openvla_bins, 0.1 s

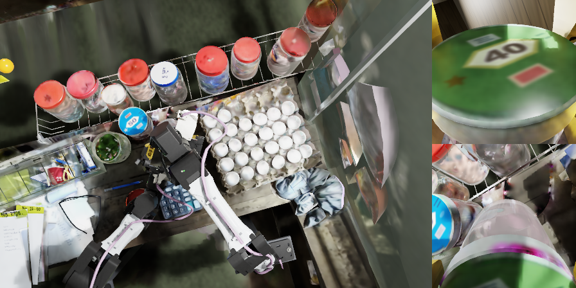R -119 -25 1052, -21 -37 91, 93 21 30, 91. L -147 12 1100, 32 -95 -1, 89 29 34, 83. Camera 1235, 0 -5 -100

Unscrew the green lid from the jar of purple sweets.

127 128 128 131 133 114 137 128 128 128 128 128 128 120
